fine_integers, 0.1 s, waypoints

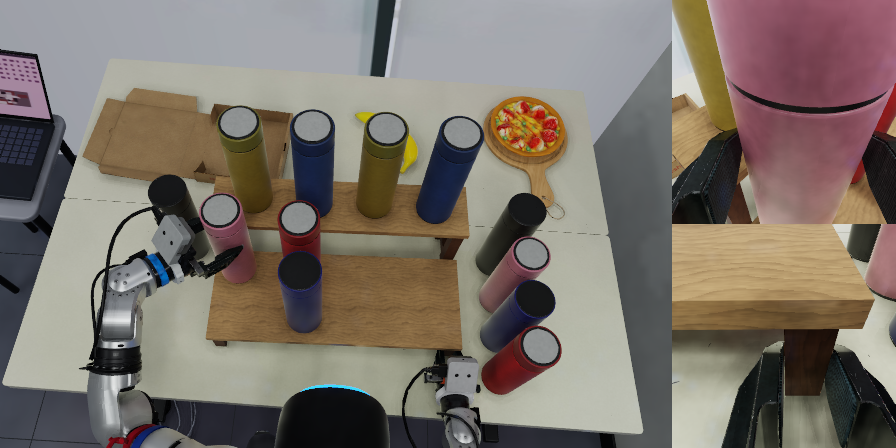R 256 -206 23, 96 0 -29, 0 -100 0, 20. L 367 184 232, 64 -74 -20, -76 -65 1, 63. Camera -10 11 1029, 45 0 -89, 4 -100 2
25618,-20584,2309,-25157,15,-18761,2001,36708,18399,23216,19061,-8653,15431,6348

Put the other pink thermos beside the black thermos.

25563,-20554,2309,-25123,2,-18877,0,36708,18399,23216,19079,-8708,15521,2277
